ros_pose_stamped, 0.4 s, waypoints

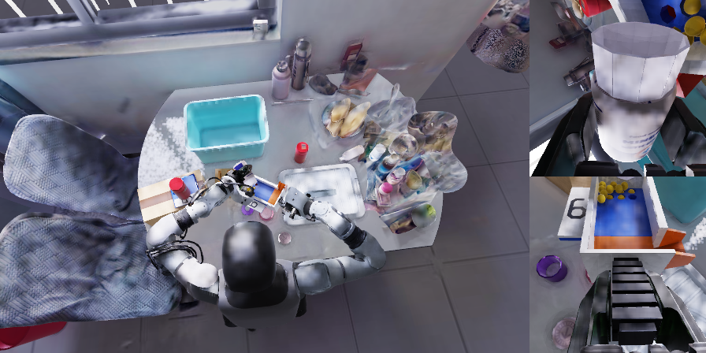R 250 -102 157, 45 63 -63, 83 -55 4, 22. L 365 20 179, 66 -54 -51, -14 59 -80, 46. Camera -21 -20 1068, 37 -2 -93, -8 -100 -1
right_pose: {position: {x: 0.2496, y: -0.1016, z: 0.1573}, orientation: {x: -0.791, y: -0.436, z: -0.386, w: 0.188}}
right_gripper: {position: 0.0220}
left_pose: {position: {x: 0.3647, y: 0.0201, z: 0.1786}, orientation: {x: -0.219, y: 0.842, z: -0.399, w: 0.291}}
left_gripper: {position: 0.0456}

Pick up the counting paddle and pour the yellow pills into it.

right_pose: {position: {x: 0.2495, y: -0.1018, z: 0.1574}, orientation: {x: -0.790, y: -0.434, z: -0.393, w: 0.183}}
right_gripper: {position: 0.0000}
left_pose: {position: {x: 0.3653, y: 0.0278, z: 0.1821}, orientation: {x: -0.297, y: 0.808, z: -0.440, w: 0.256}}
left_gripper: {position: 0.0000}
